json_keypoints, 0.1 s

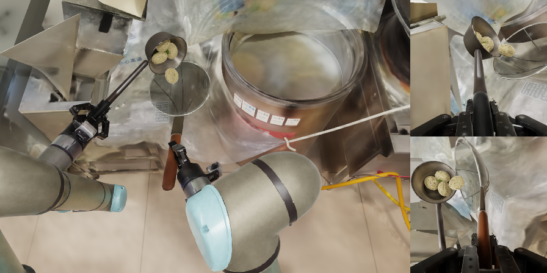R 446 105 818, 83 45 -33, -34 -7 -94, 18. L 562 330 867, 89 -29 -34, -45 -62 -64, 24. Camera 64 -17 1681, 44 3 -90, 1 -100 -2
{"right": {"points": [346.4, 50.2, 857.4, 452.0, 106.0, 835.4, 439.2, 103.5, 799.9]}, "left": {"points": [454.4, 364.2, 908.2, 551.9, 316.0, 852.9, 571.6, 343.7, 881.3]}}

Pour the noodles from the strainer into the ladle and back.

{"right": {"points": [345.8, 50.3, 856.4, 448.5, 105.6, 826.4, 441.8, 104.3, 807.6]}, "left": {"points": [455.6, 367.9, 894.1, 561.1, 326.9, 852.9, 569.2, 338.5, 867.1]}}
